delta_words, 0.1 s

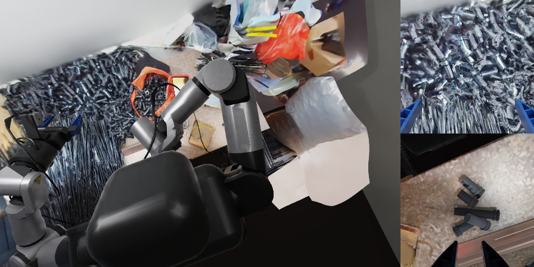R -144 794 73, 0 100 0, -100 0 2, 25. L -520 643 161, -5 59 81, 100 0 6, 102. Camera 875, -1 99 16, 100 1 0

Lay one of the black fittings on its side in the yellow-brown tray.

R left 2 down 1 tipnear 3 ccw 8 close 1
